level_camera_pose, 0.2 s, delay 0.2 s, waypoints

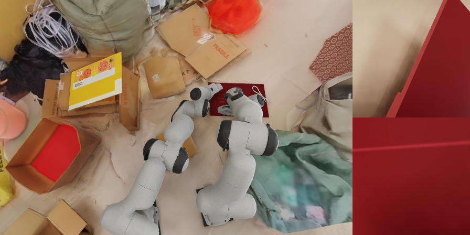R 326 1248 418, -48 88 0, 88 48 0, 0. L 237 1234 556, 46 81 36, 75 -57 33, 52. Camera 1269, 0 95 30, 100 0 0
R581812355452588500588548500000 L559809389546581536575443533052

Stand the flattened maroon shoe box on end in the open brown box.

R582814355453588500588547500000 L560809390545581537575443534053
